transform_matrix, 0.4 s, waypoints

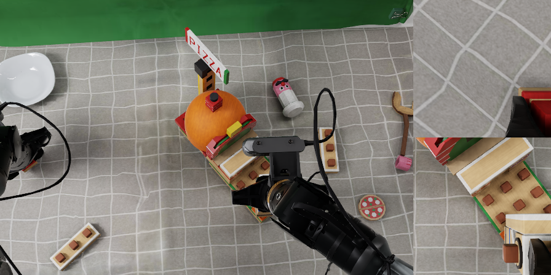R 313 -82 159, 40 0 -92, -1 -100 0, 13. L 442 378 33, 24 15 -96, 60 -80 3, 30. Camera 94 41 929, 38 -3 -92, -7 -100 0
right matrix: 0.917 -0.010 0.399 0.313 -0.010 -1.000 -0.001 -0.082 0.399 -0.003 -0.917 0.159; gripper: 0.013
left matrix: 0.758 0.605 0.243 0.442 0.585 -0.796 0.154 0.378 0.287 0.025 -0.958 0.033; gripper: 0.030

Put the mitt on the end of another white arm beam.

right matrix: 0.917 -0.010 0.398 0.313 -0.011 -1.000 0.000 -0.082 0.398 -0.005 -0.917 0.159; gripper: 0.000
left matrix: 0.759 0.604 0.242 0.440 0.585 -0.796 0.153 0.378 0.285 0.026 -0.958 0.055; gripper: 0.017
